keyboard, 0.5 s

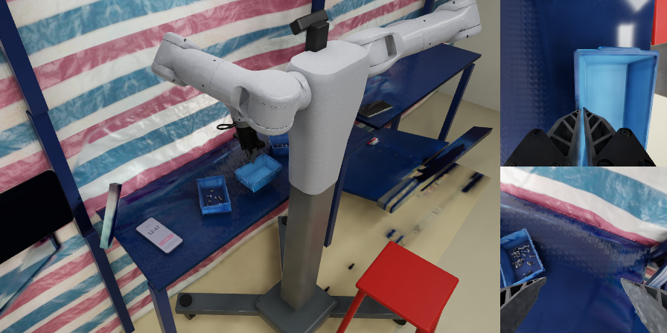R 299 767 1395, -53 82 22, 39 1 92, 82. L 2 883 1078, 14 98 -12, 67 -19 -72, 2. Camera 968, 0 64 77, 100 0 0

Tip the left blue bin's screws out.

L> d1 f25 s1 x2
